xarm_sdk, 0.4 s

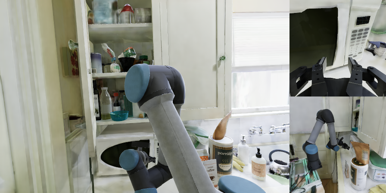R 480 22 152, 60 -65 -47, -73 -68 0, 45. Camera -184 412 575, 86 -51 -8, -51 -86 -4
arm.set_servo_cartesian([480.4, 22.1, 152.4, 179.8, -62.1, -46.8])
arm.set_gripper_position(449)

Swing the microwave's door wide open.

arm.set_servo_cartesian([501.0, -0.6, 136.2, 179.7, -62.1, -46.6])
arm.set_gripper_position(451)
